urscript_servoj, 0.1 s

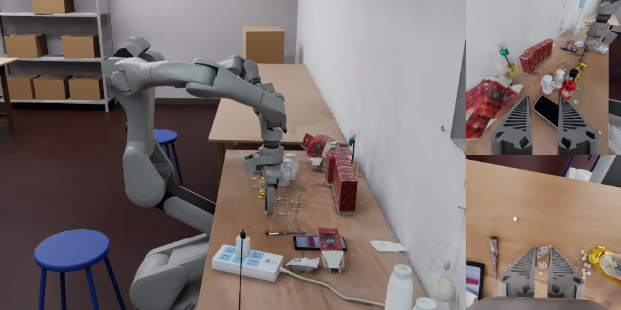R joints 20 -36 -129 -82 -26 53 40, 496 -194 25, -1 0 -100, -21 98 0, 35. L joints 89 70 -15 -112 -37 47 -58, 516 275 171, 42 -58 -70, -81 -59 0, 75. Camera 520 -1768 804, -9 93 -34, 100 10 0
servoj([0.3462, -0.6244, -2.2446, -1.4297, -0.4579, 0.9321, 0.6986]) # right
rq_move(181) # right
servoj([1.5538, 1.2279, -0.2577, -1.9498, -0.6410, 0.8116, -1.0208]) # left
rq_move(96) # left

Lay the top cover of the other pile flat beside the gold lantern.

servoj([0.3349, -0.6216, -2.2449, -1.4193, -0.4619, 0.9243, 0.6940]) # right
rq_move(191) # right
